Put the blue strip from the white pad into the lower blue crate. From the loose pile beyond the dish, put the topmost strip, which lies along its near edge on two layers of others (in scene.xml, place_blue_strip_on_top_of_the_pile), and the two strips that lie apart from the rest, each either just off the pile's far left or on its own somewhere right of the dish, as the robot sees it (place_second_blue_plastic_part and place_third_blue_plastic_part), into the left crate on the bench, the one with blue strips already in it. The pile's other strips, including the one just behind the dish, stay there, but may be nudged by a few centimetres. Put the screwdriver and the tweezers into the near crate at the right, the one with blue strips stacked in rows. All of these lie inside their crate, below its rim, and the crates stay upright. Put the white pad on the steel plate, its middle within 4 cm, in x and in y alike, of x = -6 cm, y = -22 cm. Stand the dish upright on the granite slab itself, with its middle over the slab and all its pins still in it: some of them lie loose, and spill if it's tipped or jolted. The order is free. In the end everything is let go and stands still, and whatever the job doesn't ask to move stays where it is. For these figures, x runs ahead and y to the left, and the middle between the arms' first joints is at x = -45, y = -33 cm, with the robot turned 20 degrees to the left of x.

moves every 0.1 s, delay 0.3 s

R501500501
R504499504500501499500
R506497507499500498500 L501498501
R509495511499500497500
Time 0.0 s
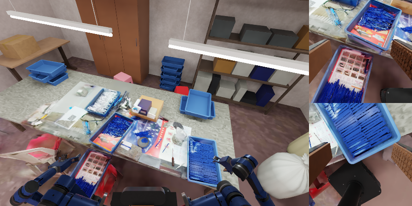C545 R620741340499596528575520437076 L363742356506564577599489501075

R510495516499499496500
R510494521499498495500
R510495524498498494500
R507496528498497493500
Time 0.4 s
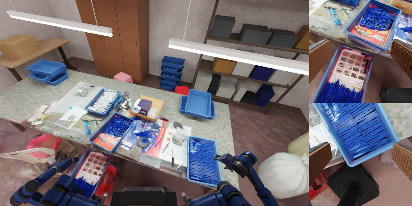C545 R622739344502596528577517438076 L363742356506564577599489501075

R502499531498496493500
R498503536497495494500
R492508539496494494500
R486514540496492494500
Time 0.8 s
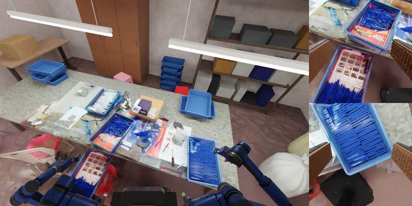C545 R625737356509596527581508442076 L363742356506564577599489501075

R479522540496491495500
R473530537495491496500
R466538535495491497500
R461546530494490499500
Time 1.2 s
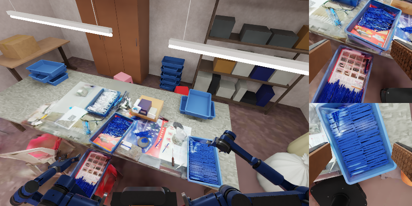C545 R620740373515596524587499451076 L363742356506564577599489501075

R456553523493490500500
R452558516493490500500
R450561509493490501500
R449563501493491503500
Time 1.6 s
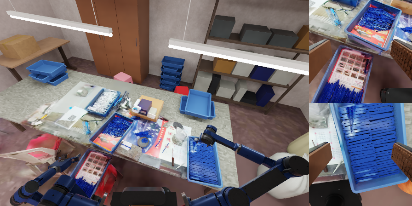C545 R604757387514597519593493465076 L363742356506564577599489501075

R450561493494492503500
R451559487494492503500
R454554482493493504500
R460547481494495504500
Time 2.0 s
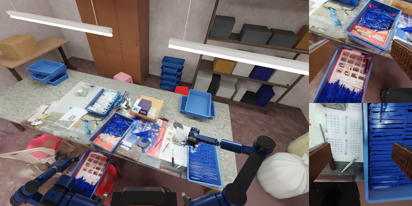C545 R581782391509599512598493480076 L363742356506564577599489501075

R465540481495495503500
R472532482496496503500
R480524486497498503500
R490513493
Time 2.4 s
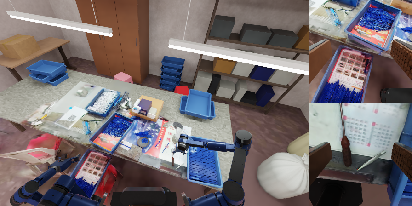C545 R562803384503600504600497491076 L363742356506564577599489501075

R498505498
R502501500
R503501501
R502501501
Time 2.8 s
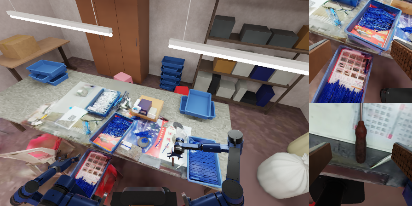C545 R554811379500600501600500495076 L363742356506564577599489501075

R502501501
R502501502
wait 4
R500503500500500500472
R500506499500500500472
R500506499500500500480
R499506499
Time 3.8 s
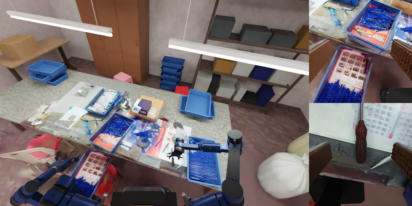C545 R554812379500600501600500495072 L363742356506564577599489501075

R500505499
R500504499
R500504500
R499504500
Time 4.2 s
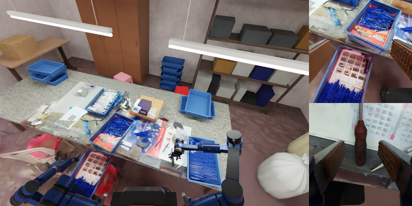C545 R555814379500600501600500495046 L363742356506564577599489501075

R500503500
R500502500
R500503500
R500503500
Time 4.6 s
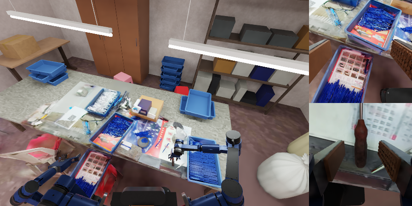C545 R554816378500600501600500495046 L363742356506564577599489501075

R500502500
R500502500
R500503500
R500503500
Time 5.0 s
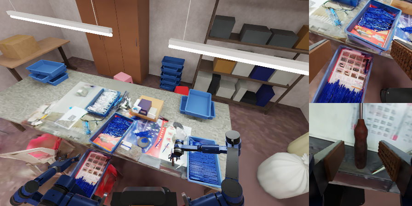C545 R554817378500600501600500495046 L363742356506564577599489501075

R500502500
R500502500
R500502500
R500502500
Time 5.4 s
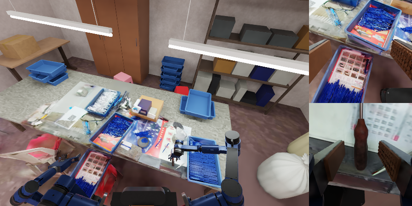C545 R554818378500600501600500495046 L363742356506564577599489501075

R500503500
R500502500
hold
hold
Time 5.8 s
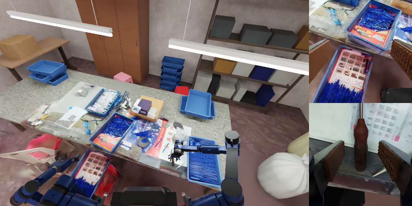C545 R554819378500600501600500495046 L363742356506564577599489501075

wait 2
R499505500
R499510499
R499508498
R500505499
R500503500
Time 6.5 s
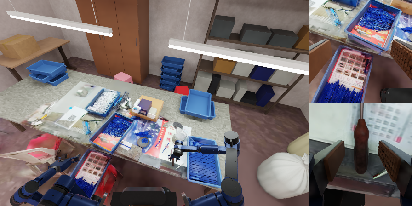C545 R554820378500600501600500495046 L363742356506564577599489501075

R500502500
R500501500500500500460
R500501500500500500460
R500500500500500500465
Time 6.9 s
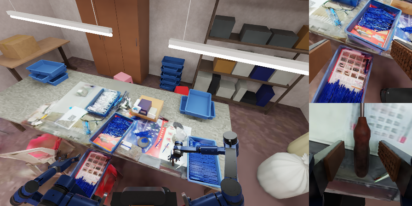C545 R554823378500600501600500495046 L363742356506564577599489501075

R500500500500500500478
R500500500500500500478
R500500500500500500478
R500498500
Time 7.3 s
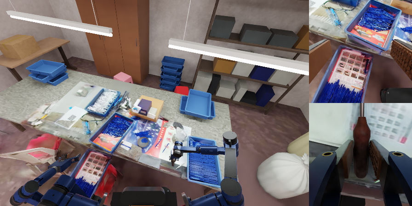C545 R554823378500600501600500495022 L363742356506564577599489501075

R500496500
R500492500
R500487500
R500486501
R500488501
R500488501
R500486500
